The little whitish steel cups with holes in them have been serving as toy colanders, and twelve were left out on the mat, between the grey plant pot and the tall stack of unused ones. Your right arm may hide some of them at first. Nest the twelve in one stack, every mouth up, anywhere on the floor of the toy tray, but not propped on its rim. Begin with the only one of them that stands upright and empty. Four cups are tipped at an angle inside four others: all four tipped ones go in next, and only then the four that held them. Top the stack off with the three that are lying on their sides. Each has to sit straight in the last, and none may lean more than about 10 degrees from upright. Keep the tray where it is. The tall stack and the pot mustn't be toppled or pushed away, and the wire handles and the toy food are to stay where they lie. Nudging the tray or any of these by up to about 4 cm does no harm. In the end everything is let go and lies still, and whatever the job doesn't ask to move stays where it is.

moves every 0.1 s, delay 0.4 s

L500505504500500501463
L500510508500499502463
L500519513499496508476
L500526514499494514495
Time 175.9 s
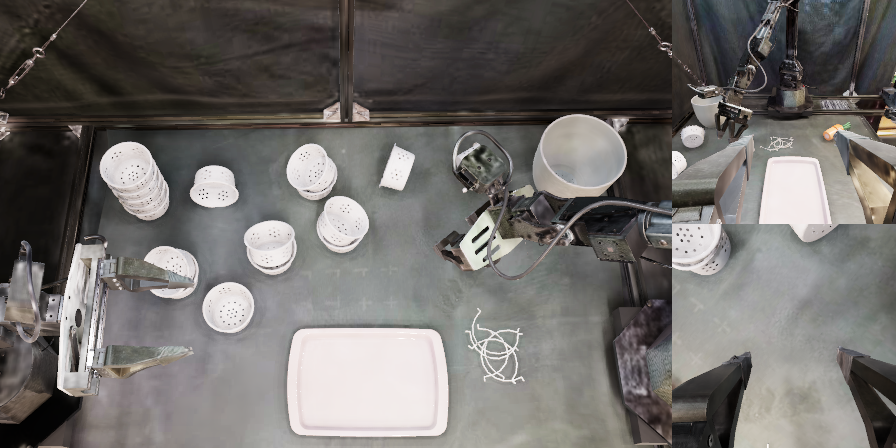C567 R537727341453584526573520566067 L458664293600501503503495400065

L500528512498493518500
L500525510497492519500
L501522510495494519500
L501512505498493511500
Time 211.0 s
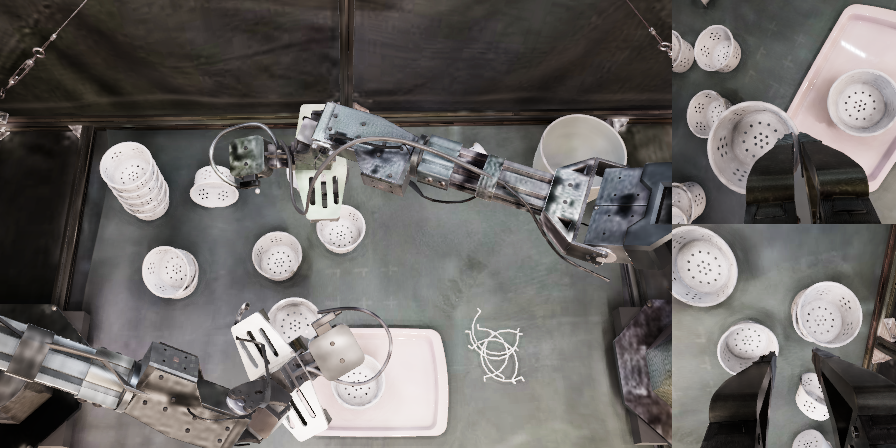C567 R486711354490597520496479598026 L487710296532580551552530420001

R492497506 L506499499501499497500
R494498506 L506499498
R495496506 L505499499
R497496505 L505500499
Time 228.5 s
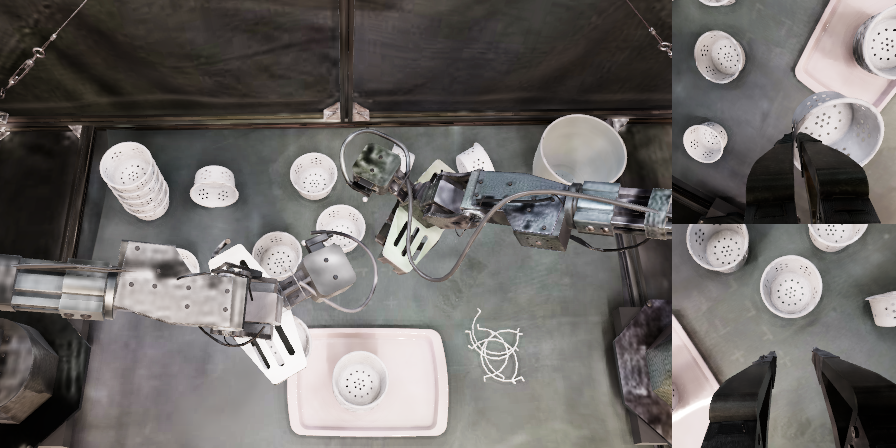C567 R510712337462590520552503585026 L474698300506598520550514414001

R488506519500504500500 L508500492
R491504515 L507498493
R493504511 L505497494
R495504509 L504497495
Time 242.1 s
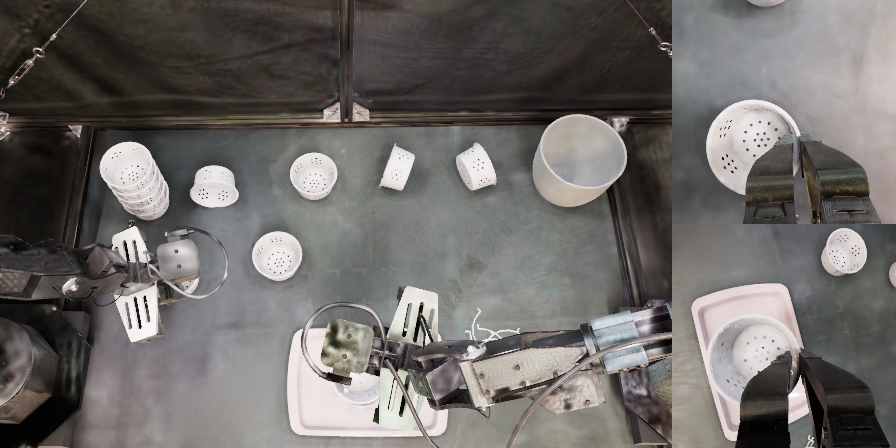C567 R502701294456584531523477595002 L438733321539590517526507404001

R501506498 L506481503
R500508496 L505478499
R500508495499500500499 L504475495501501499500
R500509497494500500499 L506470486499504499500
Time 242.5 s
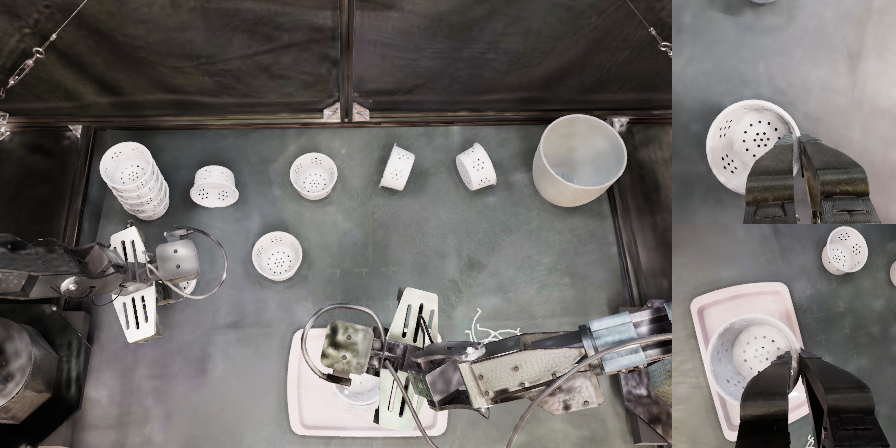C567 R503702294457585531522477595002 L437732320538591516526506403001

R500510499490500499499 L507467481498506498500
R500510504486500499499 L510465475497507497500
R501512509484501499499 L512465473496508497500
R500511508484501500499 L515467472495509498500
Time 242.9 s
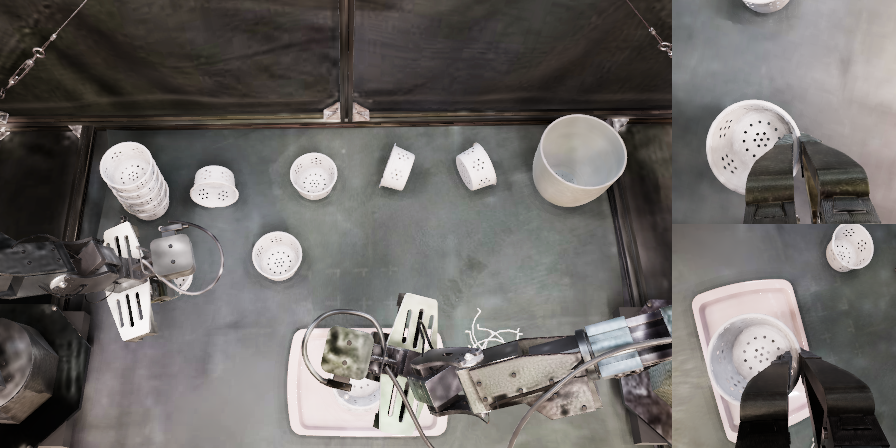C567 R503704292457585530522478595002 L437726318538591515526506403001

R500510507484502500499 L517469472495508497500
R500507503489502500527 L519472474496507497500
R500503503494502500527 L520473476496507497500
R500502501498500500520 L520475478496507498500
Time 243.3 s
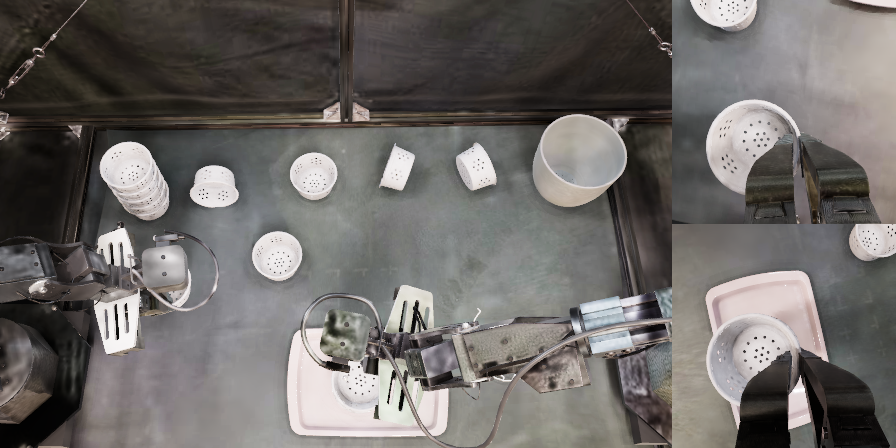C567 R503708292458589516521492598002 L439716310540591508517501401001

R500501501499500500505 L521476479496507498500
R499493501 L521479480496506498500
R497486501 L520480480496506498500
R497476504 L520481481496505498500
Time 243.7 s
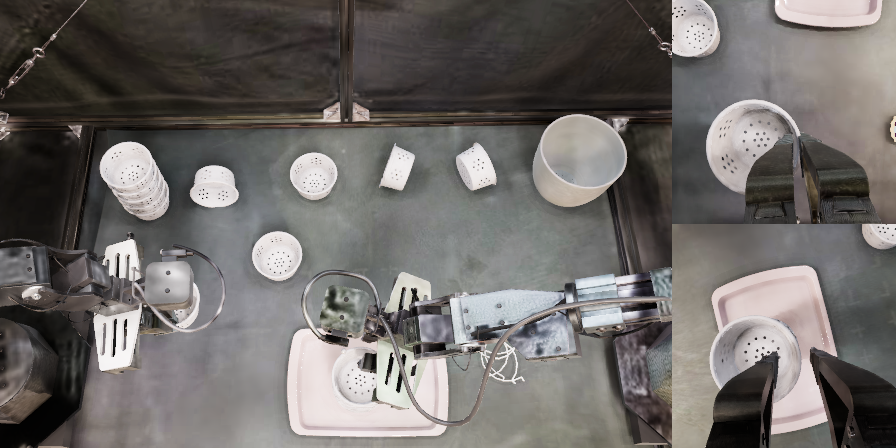C567 R503710293458591506522504597024 L444708301542591499508496400001

R497467506 L521482482497505498500
R495469516501500503500 L522482483497505498500
R492474527501500503500 L521483484497505498500
R490483537502499503500 L519485486497505498500
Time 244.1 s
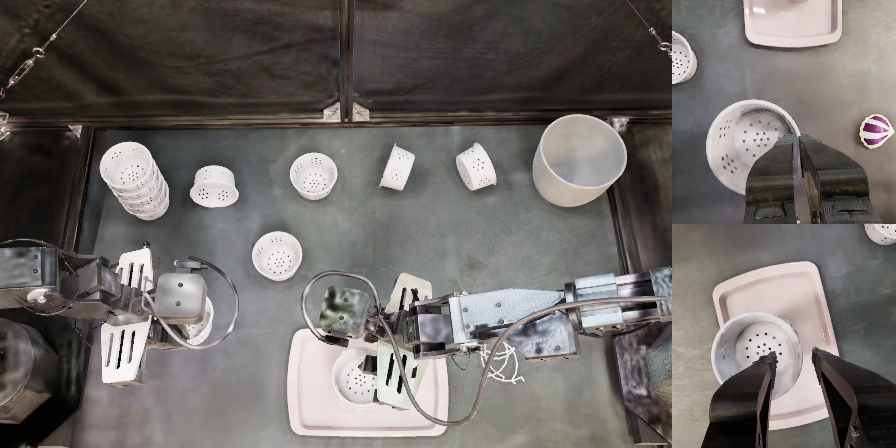C567 R503710293460592506522504597026 L449702294543590492500491400001

R488488542502499502500 L518487487497504498500
R488493540502499502500 L516488489498504498500
R488497540502499501500 L515488490498504498500
R488498541503499501500 L516487489498504498500
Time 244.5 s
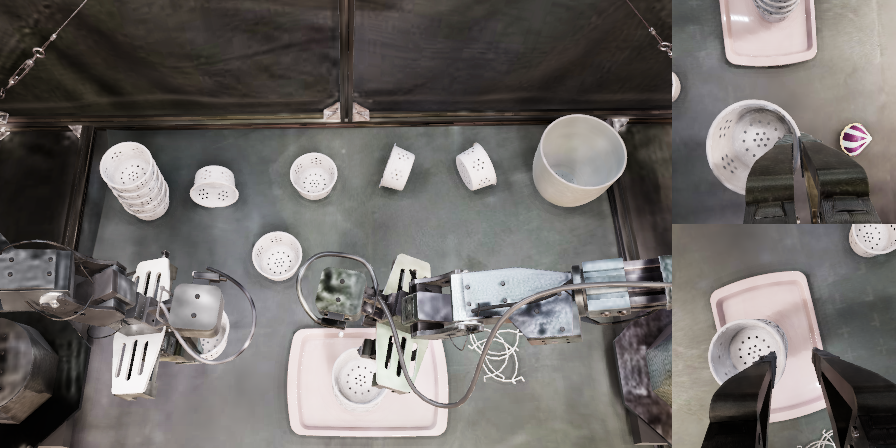C567 R502703298460591506521503598026 L454698289543589486495487401001

R488498536 L515489491498503498500
R488500536502499502500 L515489491499504498500
R487499538503498502500 L516488490498504498500
R489498531 L514489491499504498500
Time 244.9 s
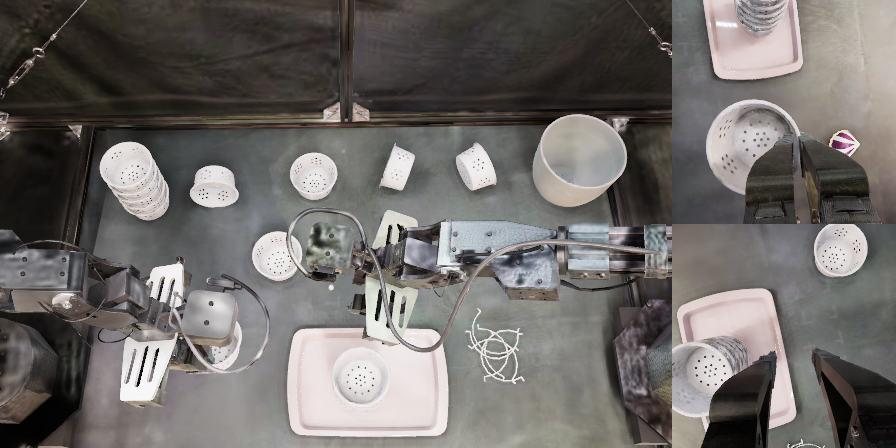C567 R499703312460591508518500598026 L458696285542589482491485402001

R489499532502500502500 L514489491498504498500
R487499535503499502500 L516489490498504498500
R487500538503498502500 L518488489498504498500
R488501541503499502500 L518488489498504498500
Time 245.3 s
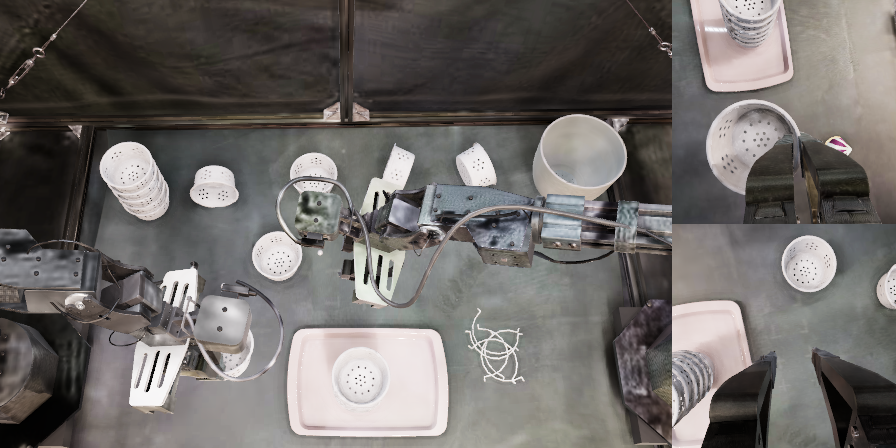C567 R496705324460591510516497599026 L462694283542588479488483402001

R488500537503499502500 L518488489498504498500
R488500535503499502500 L517489490498504498500
R488501532502499502500 L517490490498504498500
R489500531502499502500 L517490490498503498500
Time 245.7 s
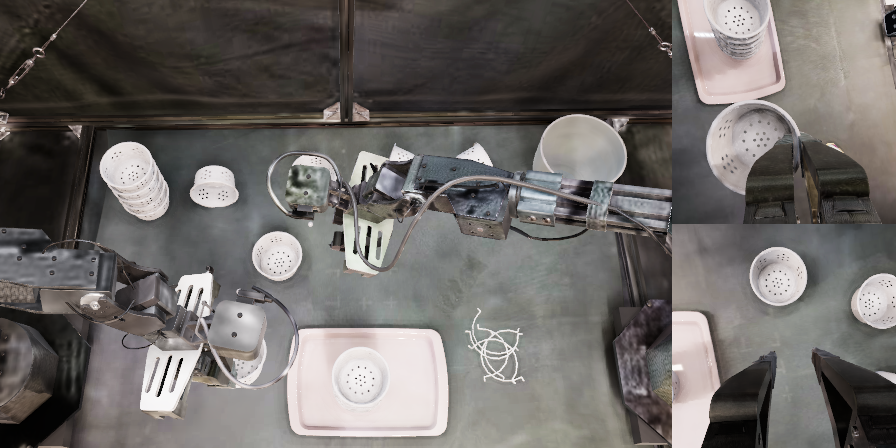C567 R493707334460591511513494599026 L466692280541588476484481403001

R490500529502500502500 L517491491499503498500
R490499527502499502500 L517491491499503498500
R491500525502499502500 L517492492499502498500
R491500524502500503500 L517492493499502497500
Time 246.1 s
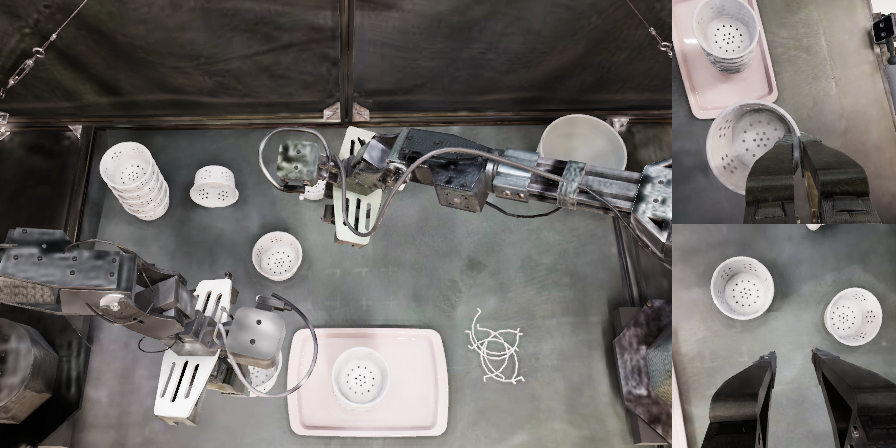C567 R490711345460591513511491599026 L470691278541587472481479404001

R492502522 L516495496499501497500
R491501518 L514497497
R492497513 L511497498
R493496510 L508496499
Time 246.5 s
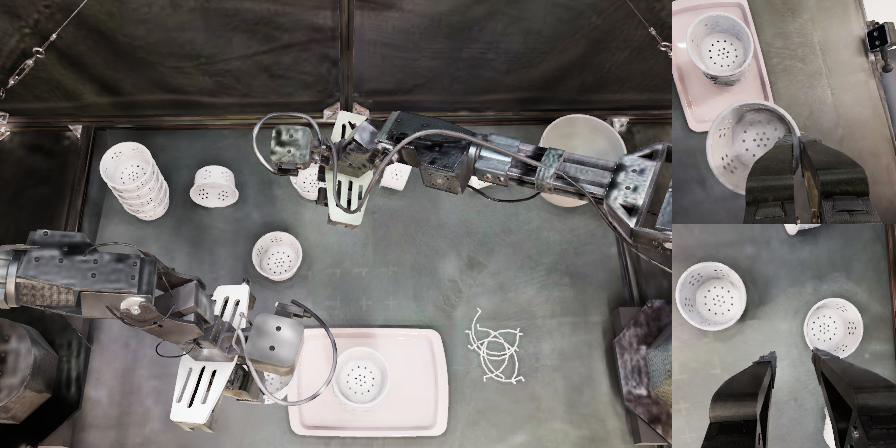C567 R488714353460591514509489599026 L474690276540587471479478405001

R494497508 L507496500
R494497507 L506497501
R495495507 L505497502
R495495506 L505498502
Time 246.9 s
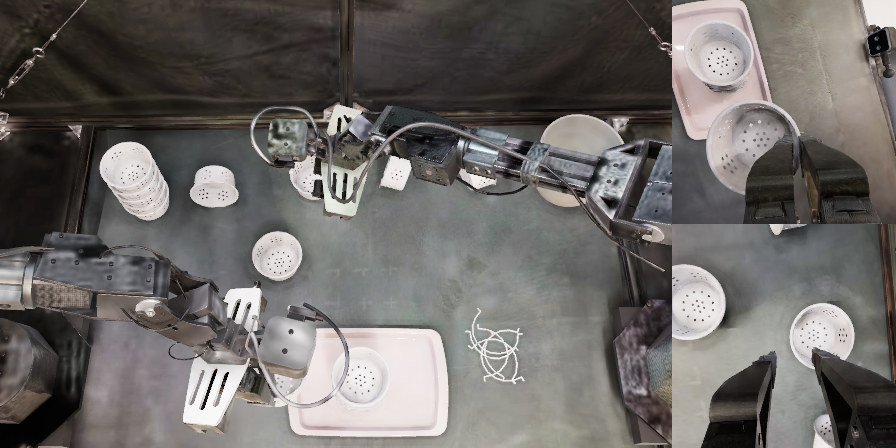C567 R486718358460590514510489599026 L477692275540587470479477405001

R495496505 L504499503
R495496505 L504501503
R496494505 L503500502
R497493504 L503498501
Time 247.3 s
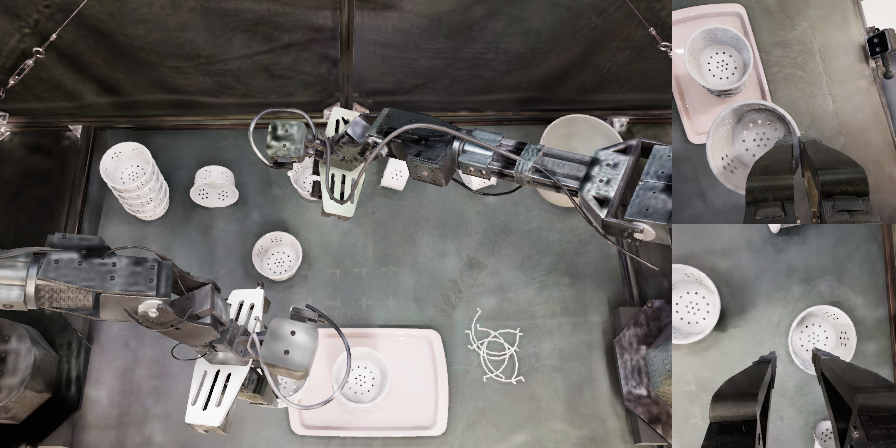C567 R486721358460590514510489599026 L478692275541586470477477405001

R497492504 L503497501
R497492504 L503497501
R497491504 L502497501
R498491504 L502497501
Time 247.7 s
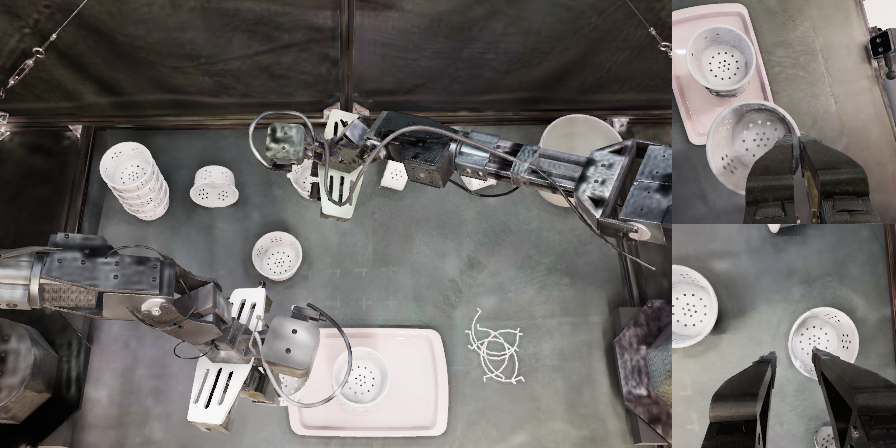C567 R485722359459590515510488599026 L478693276541586470477477405001

R498492504 L502498501
R498494501 L501498500
R498495501 L501498500
R499496500 L501498500
R500497500
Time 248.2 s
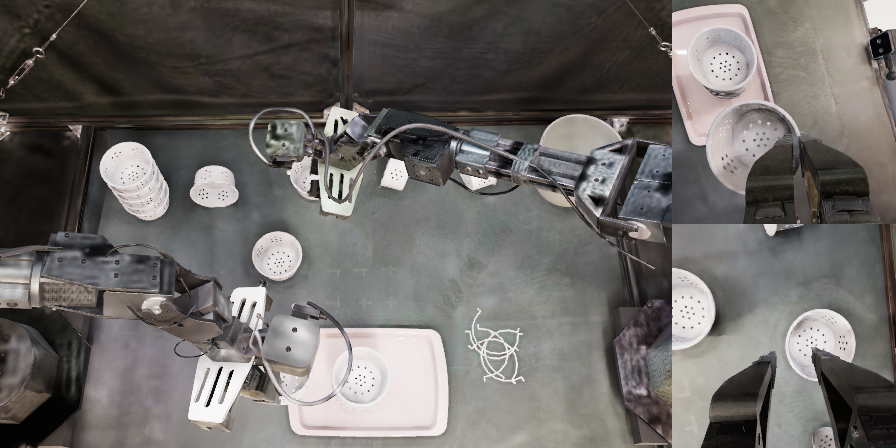C567 R485722360459590515510489599026 L478693276541586470477477405001

R500497500
R500497500
R500497500
R500498500
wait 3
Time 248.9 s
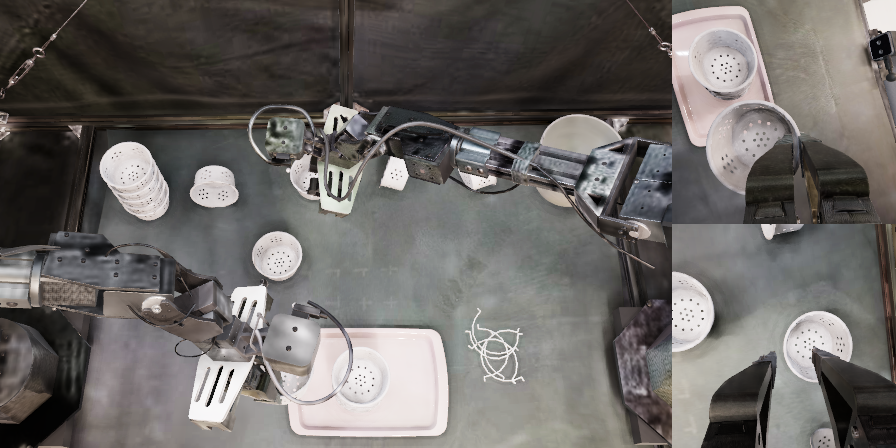C567 R484721360458589515510488599026 L479693276542586470477477405001

hold
L507500499
L515500499
R500507500500499499500 L523503498
R499514499 L529504497
R498522499 L532504497499500501500
